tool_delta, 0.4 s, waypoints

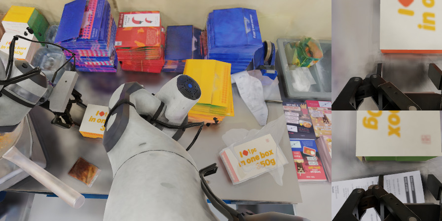R -81 733 270, -41 91 5, 14 1 99, 69. L -309 737 305, 40 91 -6, -15 0 -99, 72. Camera 753, 1 91 41, 100 -1 0

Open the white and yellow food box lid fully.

R506476488499517500449 L510508502500500500499
